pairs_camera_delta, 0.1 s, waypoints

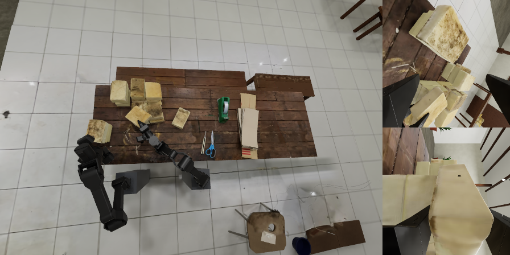R -348 -31 1012, -63 -77 10, 15 -25 -96, 44. L -504 82 818, -38 -47 79, -38 -70 -60, 86. Camera 1135, 15 -24 -96

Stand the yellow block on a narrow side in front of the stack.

R: position x=+2 y=+0 z=-9 rotation rx=+0.1 ry=-0.3 rz=+0.0 grip=-24 | L: position x=+0 y=+0 z=+0 rotation rx=+0.0 ry=-0.2 rz=+0.0
